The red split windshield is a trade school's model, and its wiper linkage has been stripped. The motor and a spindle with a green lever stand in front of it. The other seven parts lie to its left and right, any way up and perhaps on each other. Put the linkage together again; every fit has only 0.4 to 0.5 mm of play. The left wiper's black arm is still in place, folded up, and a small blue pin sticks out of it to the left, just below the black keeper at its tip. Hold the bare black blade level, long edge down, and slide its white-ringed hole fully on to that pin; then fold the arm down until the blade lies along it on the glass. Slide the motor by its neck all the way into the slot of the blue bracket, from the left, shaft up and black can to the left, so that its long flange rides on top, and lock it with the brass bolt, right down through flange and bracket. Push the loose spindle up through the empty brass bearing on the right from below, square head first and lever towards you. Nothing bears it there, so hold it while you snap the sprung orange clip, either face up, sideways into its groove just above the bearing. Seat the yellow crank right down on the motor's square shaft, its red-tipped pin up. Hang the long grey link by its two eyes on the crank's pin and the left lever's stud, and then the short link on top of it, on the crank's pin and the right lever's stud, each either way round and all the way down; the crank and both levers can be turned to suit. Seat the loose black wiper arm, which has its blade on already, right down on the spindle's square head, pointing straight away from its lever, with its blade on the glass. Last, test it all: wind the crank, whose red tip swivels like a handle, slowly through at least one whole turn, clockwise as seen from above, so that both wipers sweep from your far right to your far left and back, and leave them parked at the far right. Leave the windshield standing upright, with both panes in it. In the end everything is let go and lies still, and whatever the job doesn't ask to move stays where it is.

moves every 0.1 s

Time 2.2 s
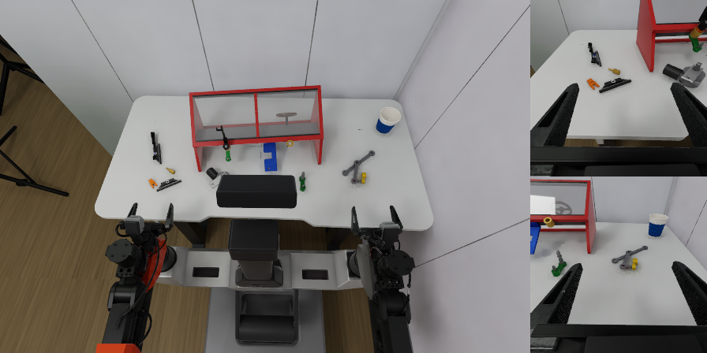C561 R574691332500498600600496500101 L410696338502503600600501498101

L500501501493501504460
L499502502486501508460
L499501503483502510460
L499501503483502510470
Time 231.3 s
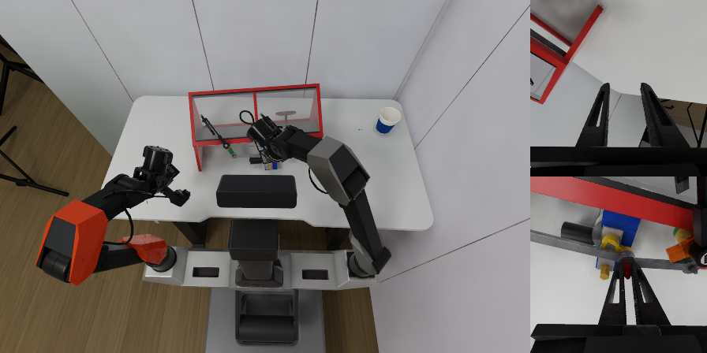C561 R504705385497587549595486529007 L418696365501578562428544446033

R495505492
R494504492
R493503493
R491503493
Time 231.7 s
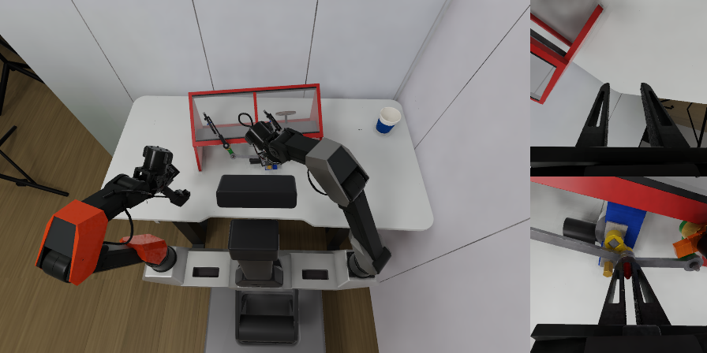C561 R503706384498587549595486528007 L418696365501578562428544446033

R490503493
R490503494
R490502496
R490501497
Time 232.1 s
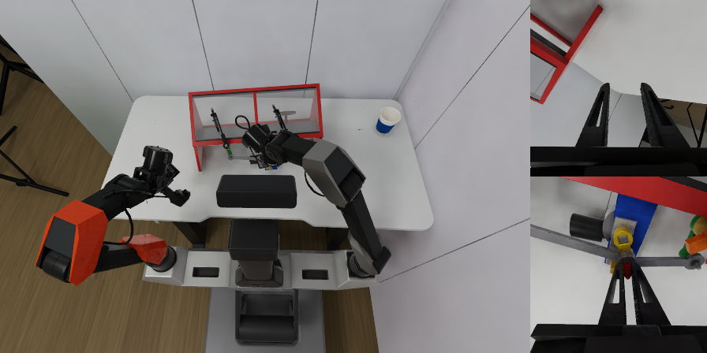C561 R501706382498587549595486529007 L418696365501578562428544446033

R489500498
R489500499
R489499500
R489499501
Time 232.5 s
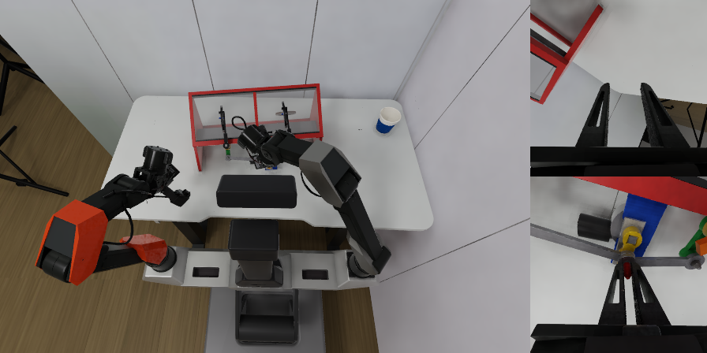C561 R498707382498588548594486529007 L418696365501578562428544446033

R490498502
R490498503
R491497503
R491497504
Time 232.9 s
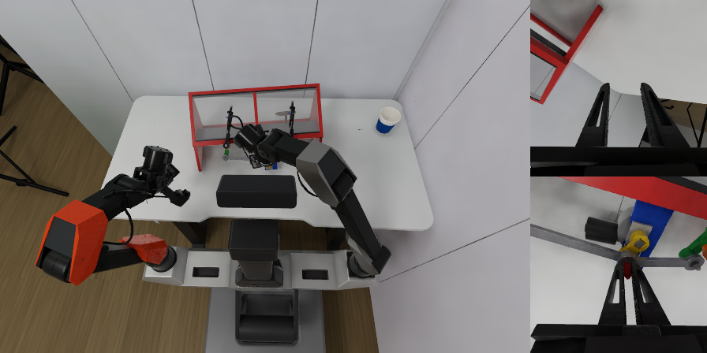C561 R496706382498588548594486530007 L418696365501578562428544446033

R492496505
R493496506
R494496507
R494496507
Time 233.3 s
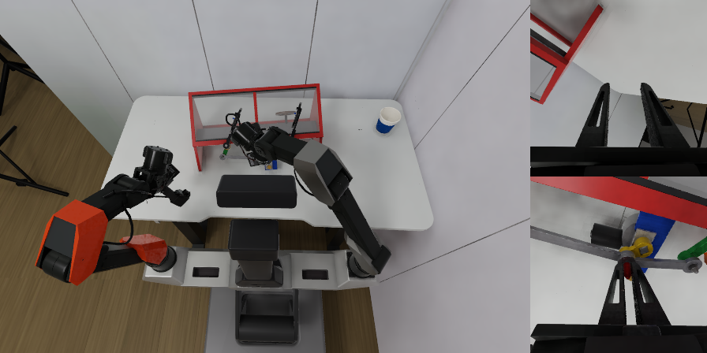C561 R494705384498588548594486530007 L418696365501578562428544446033

R495496507
R496495507
R497496507
R498497506
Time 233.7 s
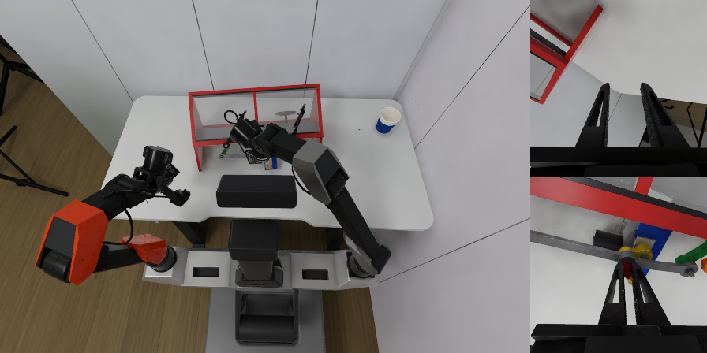C561 R493704385498588548594486530007 L418696365501578562428544446033

R499498504
R499499502
R499499502
R499499502
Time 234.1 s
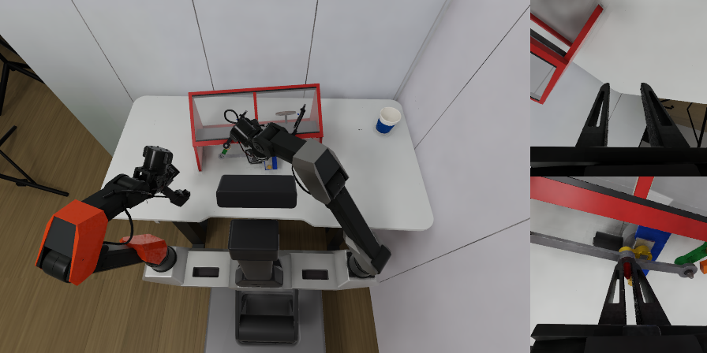C561 R493704386497587548595486530007 L418696365501578562428544446033

hold
hold
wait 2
R500500500500500500514
R500500500500500500514
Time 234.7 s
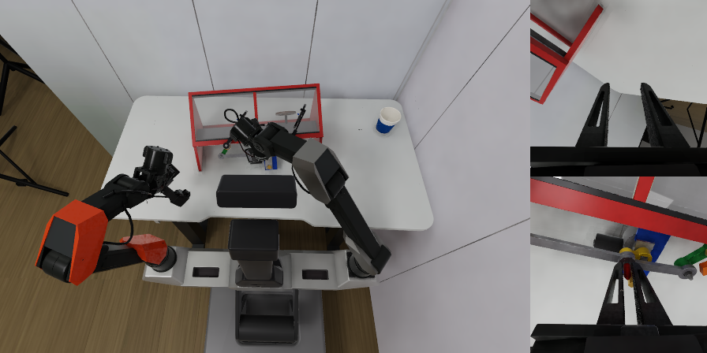C561 R492704386497587549595487529014 L418696365501578562428544446033

R500500500500500500511
R501500498
R501499498
R501500498
hold
R503486492
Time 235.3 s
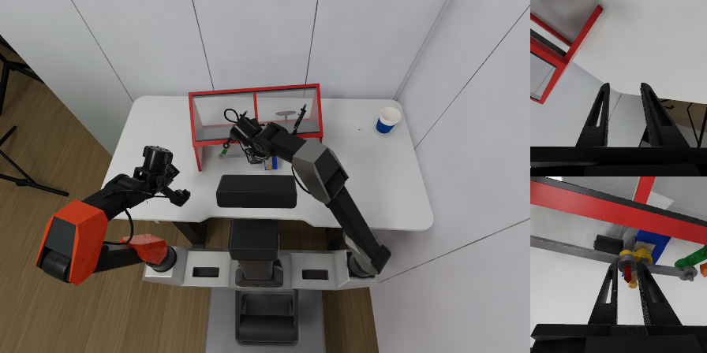C561 R492704387497587549595487529020 L418696365501578562428544446033

R506472485
R516469494501500502500
R525476504502501503500
R533487509
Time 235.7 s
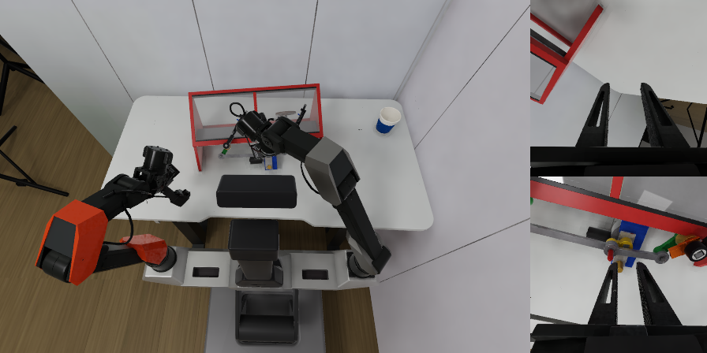C561 R499694384496587550595487529020 L418696365501578562428544446033

R537491509501502501500
R537493506
R536492504501502501500
R536492502501503501500
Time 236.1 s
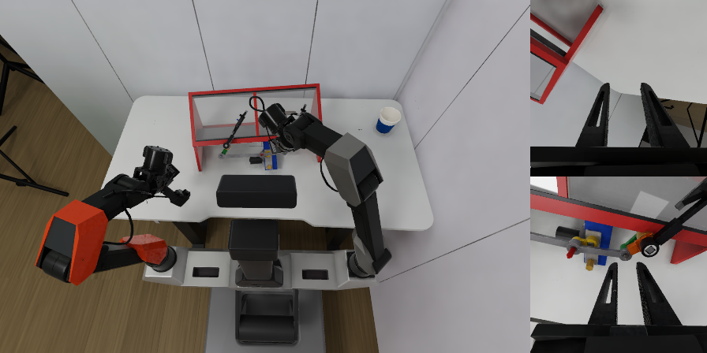C561 R513691387496586551595488528020 L418696365501578562428544446033

R537494499
R536495499501502501500
R537495497502502501500
R538497494502502501500
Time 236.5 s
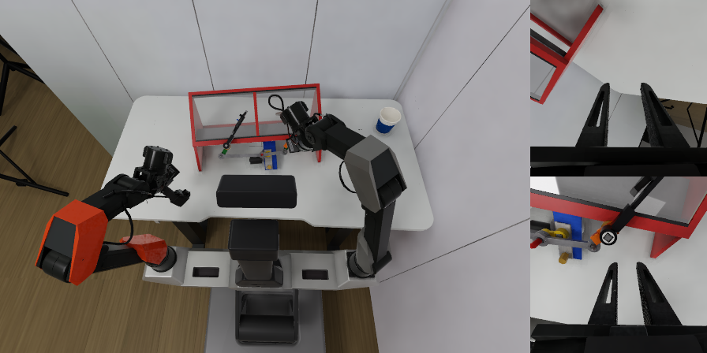C561 R524690386496585552596488527020 L418696365501578562428544446033

R536498493
R536499491502502501500
R537501489502502500500
R535501488
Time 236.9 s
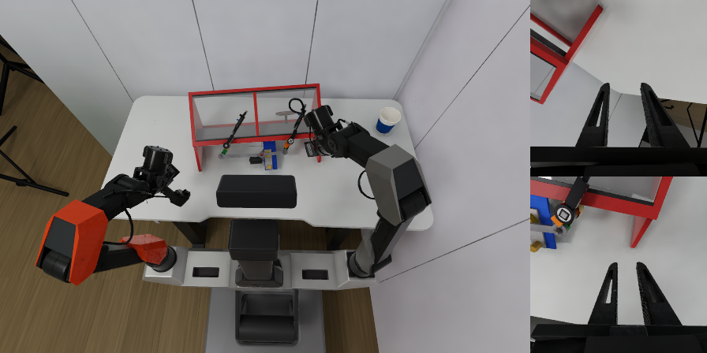C561 R540689382497584554596488525020 L418696365501578562428544446033

R533503487502502500500
R534505485503503500500
R533505483502502500500
R531506481502502500500
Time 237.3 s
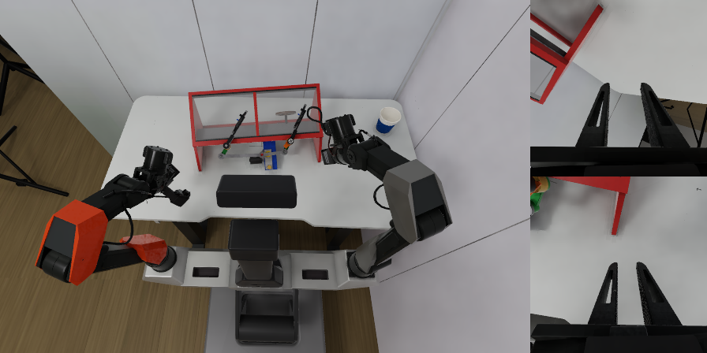C561 R550690377498583556596487523020 L418696365501578562428544446033

R530507480503502500500
R528508480502502500500
R518505487
R513505490501502500500
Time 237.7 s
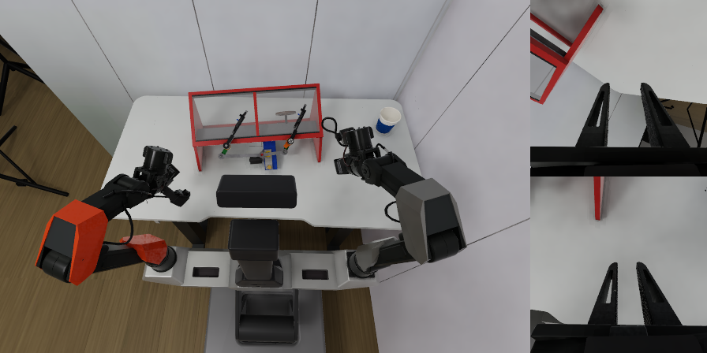C561 R560693370499581559597486520020 L418696365501578562428544446033

R511506490502501500500
R512507488
R510505490501501500500
R508504493
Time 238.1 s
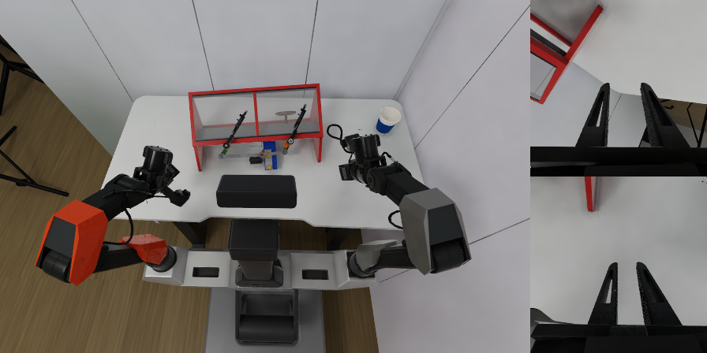C561 R564695366500580560597485519020 L418696365501578562428544446033

R507503494501500500500
R506503494
R506503494501501500500
R506503494
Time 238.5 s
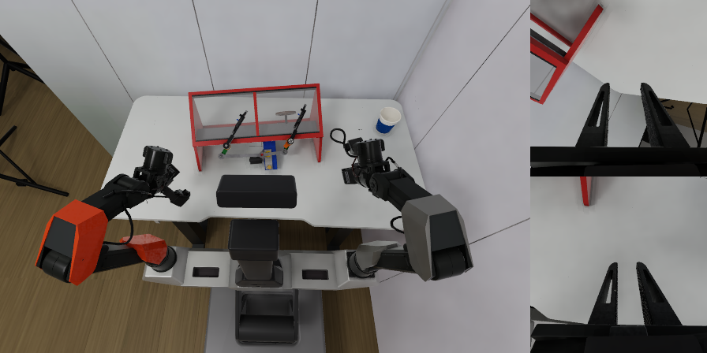C561 R566696364501579561597485519020 L418696365501578562428544446033

R505502495
R503501498
hold
hold
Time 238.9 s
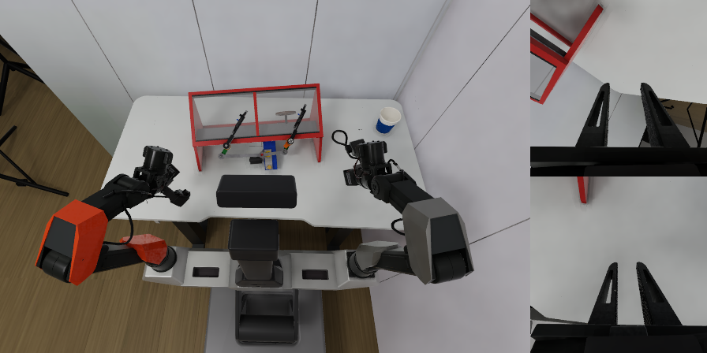C561 R567696364501579561597484519020 L418696365501578562428544446033

hold
hold
hold
hold
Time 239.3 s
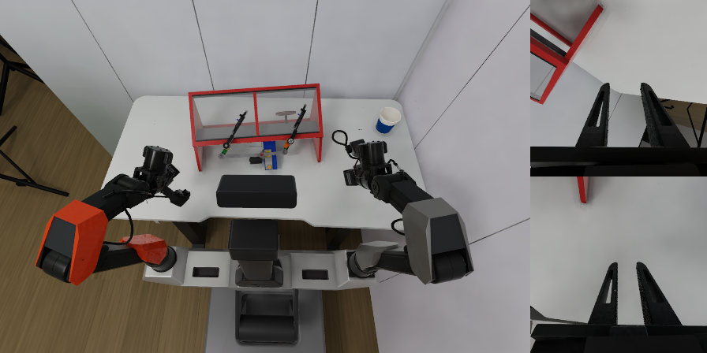C561 R567697363501579561597485519020 L418696365501578562428544446033

hold
hold
hold
hold
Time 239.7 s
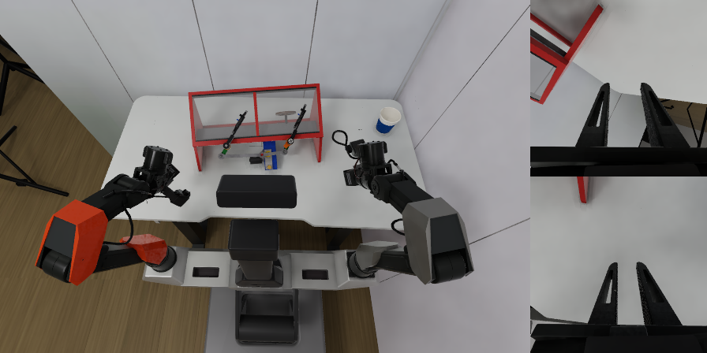C561 R567697363501579561597485519020 L418696365501578562428544446033

hold
hold
hold
hold
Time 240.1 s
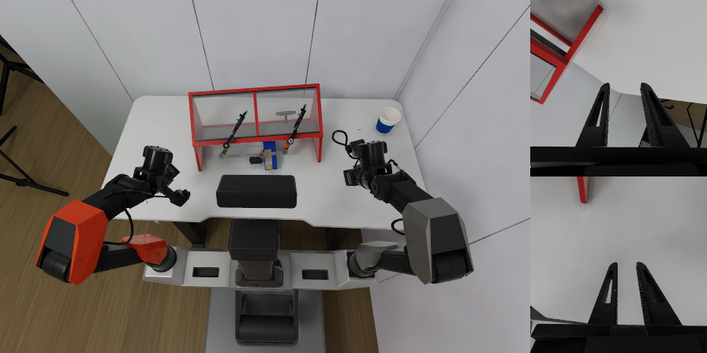C561 R567697363501579561597485519020 L418696365501578562428544446033

done
